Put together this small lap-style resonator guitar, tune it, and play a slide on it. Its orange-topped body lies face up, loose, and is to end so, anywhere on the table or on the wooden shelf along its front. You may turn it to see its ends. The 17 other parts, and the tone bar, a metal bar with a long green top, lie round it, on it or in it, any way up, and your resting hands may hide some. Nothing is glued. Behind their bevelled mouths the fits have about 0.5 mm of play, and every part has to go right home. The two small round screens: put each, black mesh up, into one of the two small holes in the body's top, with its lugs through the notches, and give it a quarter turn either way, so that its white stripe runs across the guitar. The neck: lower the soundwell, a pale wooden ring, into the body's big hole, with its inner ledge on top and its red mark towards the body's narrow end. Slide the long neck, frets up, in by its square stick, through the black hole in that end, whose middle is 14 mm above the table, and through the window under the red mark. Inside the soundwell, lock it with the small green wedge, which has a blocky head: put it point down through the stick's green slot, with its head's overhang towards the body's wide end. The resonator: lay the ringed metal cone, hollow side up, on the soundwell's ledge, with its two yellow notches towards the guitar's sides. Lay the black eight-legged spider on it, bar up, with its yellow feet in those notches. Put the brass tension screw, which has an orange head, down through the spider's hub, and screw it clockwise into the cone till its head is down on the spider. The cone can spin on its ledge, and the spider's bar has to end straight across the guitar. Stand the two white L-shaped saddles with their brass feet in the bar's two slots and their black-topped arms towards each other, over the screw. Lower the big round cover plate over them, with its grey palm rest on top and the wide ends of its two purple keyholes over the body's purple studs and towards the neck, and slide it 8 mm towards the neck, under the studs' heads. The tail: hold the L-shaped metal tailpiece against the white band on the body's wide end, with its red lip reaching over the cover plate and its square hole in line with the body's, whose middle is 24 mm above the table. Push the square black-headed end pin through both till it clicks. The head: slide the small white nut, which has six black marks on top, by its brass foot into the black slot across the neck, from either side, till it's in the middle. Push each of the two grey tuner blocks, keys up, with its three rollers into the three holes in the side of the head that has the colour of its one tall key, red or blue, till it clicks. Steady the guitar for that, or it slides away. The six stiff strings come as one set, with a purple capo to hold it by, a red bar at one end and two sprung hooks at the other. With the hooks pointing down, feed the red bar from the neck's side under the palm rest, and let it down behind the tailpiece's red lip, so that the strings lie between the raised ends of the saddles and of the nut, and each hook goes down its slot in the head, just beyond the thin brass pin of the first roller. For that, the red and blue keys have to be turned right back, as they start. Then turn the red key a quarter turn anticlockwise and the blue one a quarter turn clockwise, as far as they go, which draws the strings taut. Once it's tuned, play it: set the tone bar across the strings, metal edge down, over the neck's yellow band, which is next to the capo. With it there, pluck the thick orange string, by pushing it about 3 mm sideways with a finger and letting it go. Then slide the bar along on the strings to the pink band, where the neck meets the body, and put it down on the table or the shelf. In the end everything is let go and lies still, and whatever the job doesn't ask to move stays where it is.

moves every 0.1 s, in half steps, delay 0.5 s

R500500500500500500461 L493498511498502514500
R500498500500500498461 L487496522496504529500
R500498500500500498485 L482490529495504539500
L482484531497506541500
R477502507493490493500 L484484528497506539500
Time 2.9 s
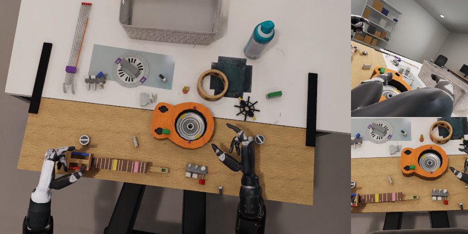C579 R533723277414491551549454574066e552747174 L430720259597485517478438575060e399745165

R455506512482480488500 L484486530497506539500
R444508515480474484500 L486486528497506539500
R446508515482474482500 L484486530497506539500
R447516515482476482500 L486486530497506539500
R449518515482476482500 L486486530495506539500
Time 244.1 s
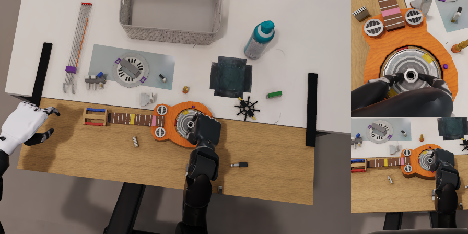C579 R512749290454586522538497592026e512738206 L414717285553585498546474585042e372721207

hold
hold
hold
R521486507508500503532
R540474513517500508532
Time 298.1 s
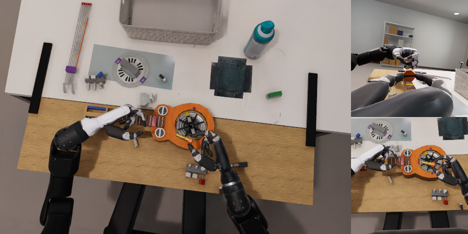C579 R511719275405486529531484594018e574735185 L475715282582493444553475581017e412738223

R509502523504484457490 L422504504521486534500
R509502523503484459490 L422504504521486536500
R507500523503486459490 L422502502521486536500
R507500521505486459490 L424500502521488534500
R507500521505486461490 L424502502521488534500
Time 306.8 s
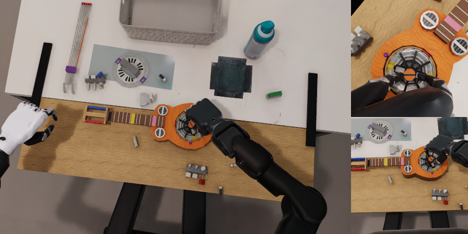C579 R513743290478596482444502583024e576690231 L414717285552585498545474585018e368716206

hold
hold
R501502496510490497506
R501502496520476495506
R501502494524470495500
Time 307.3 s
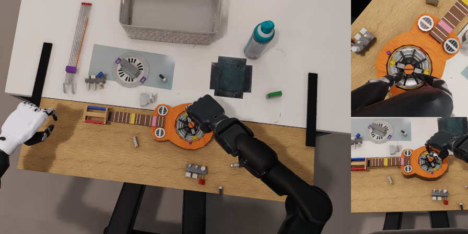C579 R513737291478596483444502583024e577686231 L414717285552585498545474585018e368716206

R505506493523470493500
R505504493526470495500
R503504494526470495500
R505506491524470495500
R503506492523470493500
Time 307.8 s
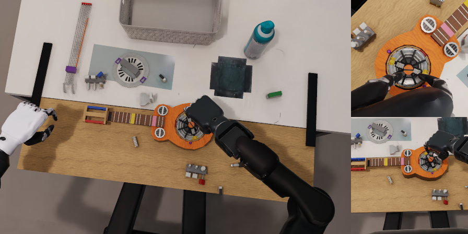C579 R513736291481598489436496577027e578686230 L414717285552585498545474585018e368716206

R505506493525470493500
R503506492526470495500
R503506492524470495500
R505506491523472493500
R503506494523472493500
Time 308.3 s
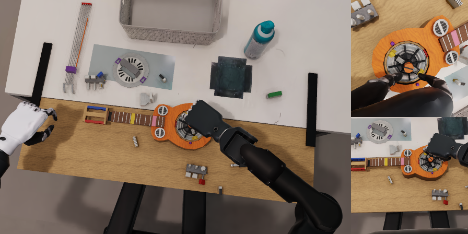C579 R513736290487599508418484555027e582686227 L414717285552585498545474585018e368716206

R505506493524470495500e506476499
R505506491524470495500e504472503
R508502499527472490500
R504496501527472492500
R502500498526470495500
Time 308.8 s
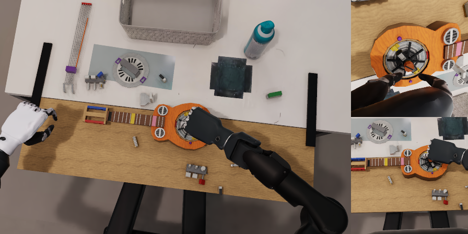C579 R513737289487595528406479527027e585686225 L414717285552585498545474585018e368716206

R504504497524470495500
R504504499523472493500e495484509
R504504499525472493500e491484511
R502500498527470492500
R500500500525470493500
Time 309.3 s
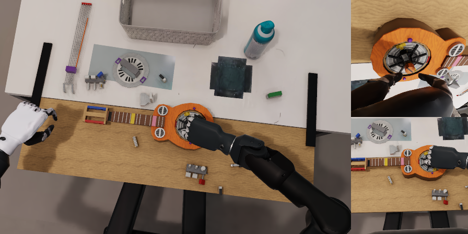C579 R514738287482588545402482496027e585683225 L414717285552585498545474585018e368716206

R498504498523470493500
R494508503518476496500
R493512507512482496500
R491514509510484497500
R493510505506490499500
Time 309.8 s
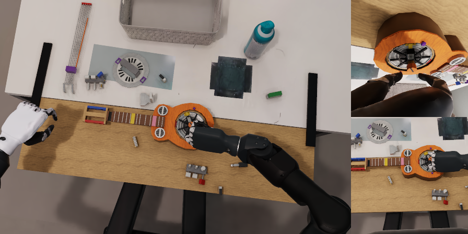C579 R515738286474577558405492469027e585681226 L414717285552585498545474585018e368716206

R494506501
R496504497
R497502496
hold
hold
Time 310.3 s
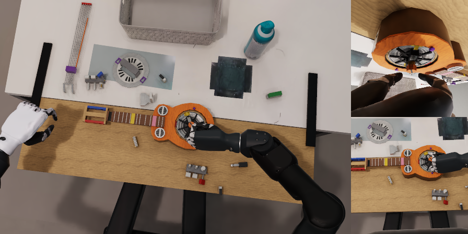C579 R515740288466570563412500452027e582682228 L414717285552585498545474585018e368716206

R494506501
R492512503
R492512503
R495512505
R495510509
R495510509
R495508507
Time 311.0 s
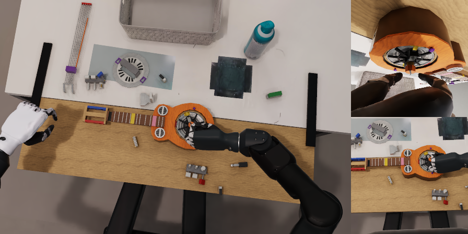C579 R514741288465570563413500451027e581683229 L414717285552585498545474585018e368716206

R495508505
R498504502
hold
hold
hold
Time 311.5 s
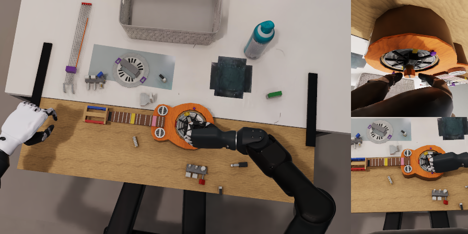C579 R513743290465570563413500451027e579685230 L414717285552585498545474585018e368716206

R500500500500500500470
R500500500500500500470
R500500500500500500487
R500500500500500500487
R500500500500500500487
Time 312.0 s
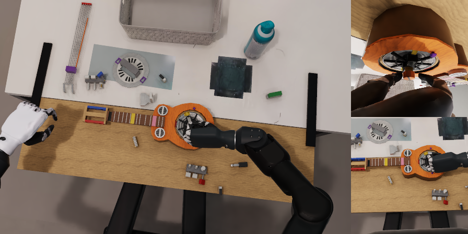C579 R512744290465570563413500451027e578686231 L414717285552585498545474585018e368716206

R500500500500516500490
R502500500500532500490
R504502499498540500490
R502502498498540502490
R501502496500538502490
R501502496500540502490
R502500498498540500490
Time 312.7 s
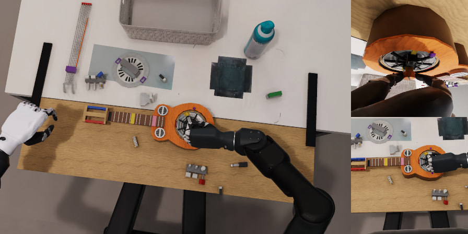C579 R512744290470570565410501457018e579686230 L414717285552585498545474585018e368716206

R500500498498540502490
R497500496498538502490e495536491
R497502496498538502490e491546491
R497502496498538502490
R495504495498540502490
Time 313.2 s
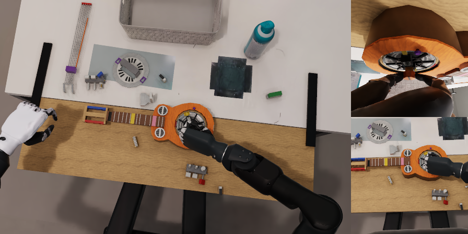C579 R512744290493569572401500490018e583688226 L414717285552585498545474585018e368716206

R493504495498538502490
R493504495498538502490e464558499
R493504495498538502490e459566495
R493508495498540502490
R493510495498538502490
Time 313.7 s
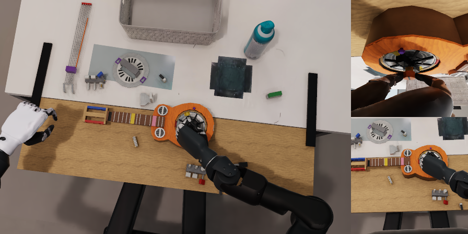C579 R512744290520570569404500528018e579697225 L414717285552585498545474585018e368716206

R493508495498538502490
R493506495496538503490e435560494
R491506495496540503490e428566489
R493512495497542504490
R491512495496540503490
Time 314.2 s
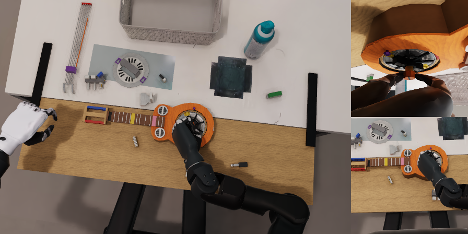C579 R512744290539570560417499555018e571708226 L414717285552585498545474585018e368716206

R491508495496538503490
R491506495496538503490
R492520487493542507490e367580437
R490526485491542507490
R488524487491540505490
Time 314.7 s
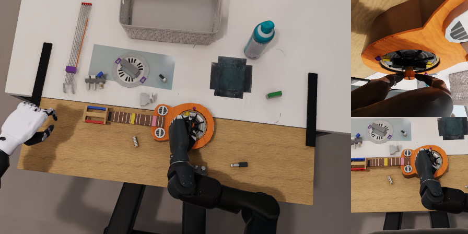C579 R513744290556570544440498580018e555719225 L414717285552585498545474585018e368716206

R489518489493540505490
R487514490494524503490
R487512492495508505490
R495508495
R497506494
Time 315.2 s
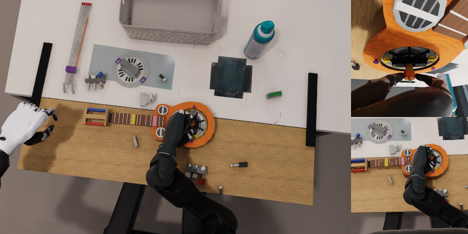C579 R513743291568570524470496595018e530733216 L414717285552585498545474585018e368716206

R497506494
R497508494
R497506496
R497506496
R497506496
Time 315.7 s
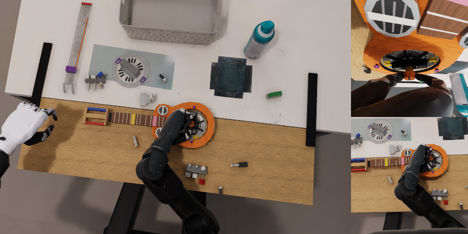C579 R513744291570570513484497599018e519734214 L414717285552585498545474585018e368716206

R497504496498500500518
R500504498498500500518
R498504498498500500513
R502496502
R503494504
R502496502
R503494508502470500500
R504492512502440500500
R519494506504432497500
R530498498503436494500
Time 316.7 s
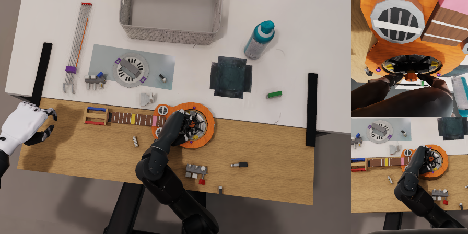C579 R512745290569571511484499599025e520734214 L414717285552585498545474585018e368716206

R530500498503436494500e659478497
R530500500503436494500e666454506
R537494507507438491500
R534488510507438491500
R531492508505436491500e627412512
R534492510503436492500e613396519
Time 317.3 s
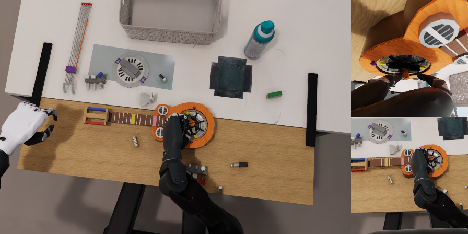C579 R508744291552573545437497578025e540736210 L414717285552585498545474585018e368716206

R538490515505438491500
R537490517505440491500
R535494518505440491500e539406537
R531494520505440491500e517408550
R532492526507440491500
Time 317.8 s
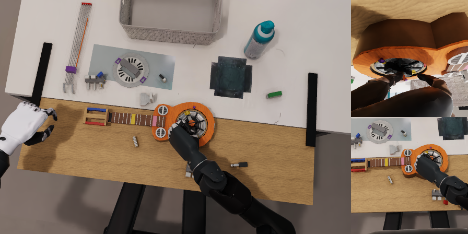C579 R507745289516572568404496527025e571723212 L414717285552585498545474585018e368716206

R526492529505440493500
R520492528503468496500
R510492527503496496500e487476524
R504494514e499484508
R505496509
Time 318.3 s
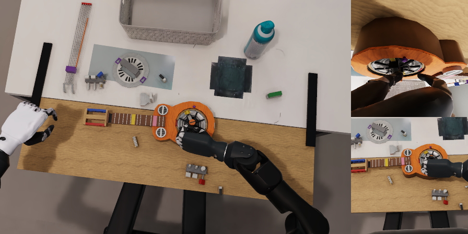C579 R509745287474570566406496466025e582704219 L414717285552585498545474585018e368716206

R505494509
R505494507
R505496505
R504498503
R503498504
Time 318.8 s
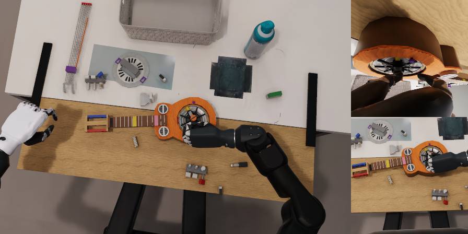C579 R511745289462570560415499448025e578698227 L414717285552585498545474585019e368716206

hold
hold
hold
hold
R500500500500500500473
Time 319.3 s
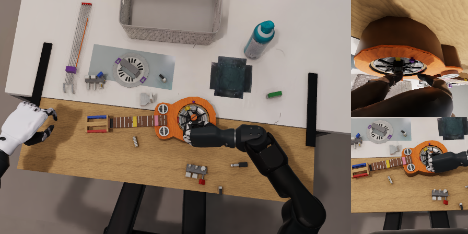C579 R512745290463570561415500448025e578697227 L414717285552585498545474585019e368716206

R500500500500500500473
R500502498500498500493
R493502495
R493502493
R495500493
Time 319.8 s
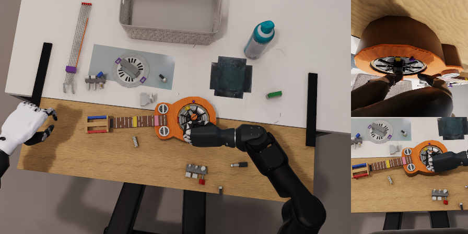C579 R512745290463570562414500449018e578697227 L414717285552585498545474585019e368716206

R497504494498514500500
R499508494498530500500
R501508490498538500500
R505508489498538500500e529500474
R503506490498538500500e522496481
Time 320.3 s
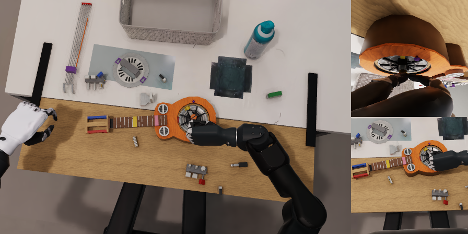C579 R513744291464569562414501449000e578697226 L414717285552585498545474585019e368716206

R503504492500536498500
R499500492500536502500
R497504490498536502500
R497504492498538502500e494518497
R493502493501538504500e486518502
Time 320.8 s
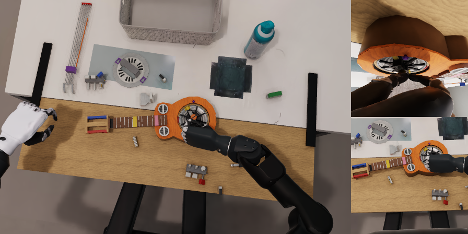C579 R512745292482570569403500475000e582699222 L414717285552585498545474585019e368716206

R489502491500536502500
R487502490498536502500
R485504490499536504500
R485502492499534504500
R485502494499536504500
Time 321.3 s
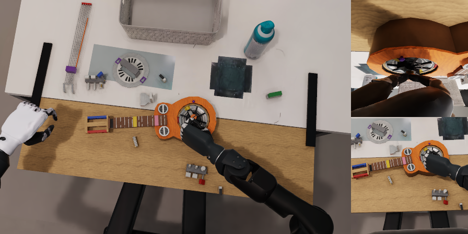C579 R514744292508569572401500510000e583702219 L414717285552585498545474585019e368716206

R485500496501536504500
R483502494501536504500
R483504494499536504500
R483502496499536504500
R486502498501536504500
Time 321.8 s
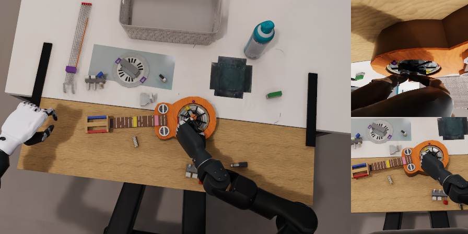C579 R515745291531570565410501543000e576709221 L414717285552585498545474585019e368716206

R486502498501538504500e425544500
R485504496499538504500e419548495
R483510492497538504500
R485510494496538503500
R485506496496538503500
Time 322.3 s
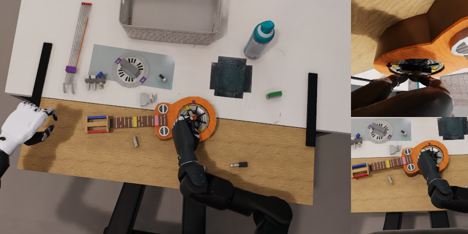C579 R514745291550570551429500570000e563717223 L414717285552585498545474585019e368716206

R482522486491538509500
R480524484493538509500
R482516488495538507500
R481516490495522505500
R481512492495506505500
